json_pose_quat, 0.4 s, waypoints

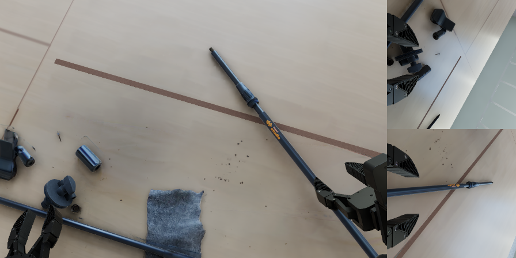R 417 -309 133, 52 38 -77, 62 -79 3, 68. L 205 281 118, 89 16 -43, 33 -87 36, 53. Camera 178 -55 1007, 30 7 -95, 22 -98 0
{"right": {"position": [0.417, -0.309, 0.133], "rotation": [0.100, -0.887, -0.311, -0.327], "gripper": 0.068}, "left": {"position": [0.205, 0.281, 0.118], "rotation": [0.063, 0.809, 0.243, 0.531], "gripper": 0.053}}

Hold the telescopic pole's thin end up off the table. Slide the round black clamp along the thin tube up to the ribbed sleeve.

{"right": {"position": [0.426, -0.304, 0.110], "rotation": [0.106, -0.883, -0.346, -0.300], "gripper": 0.055}, "left": {"position": [0.194, 0.267, 0.092], "rotation": [0.066, 0.786, 0.302, 0.536], "gripper": 0.034}}
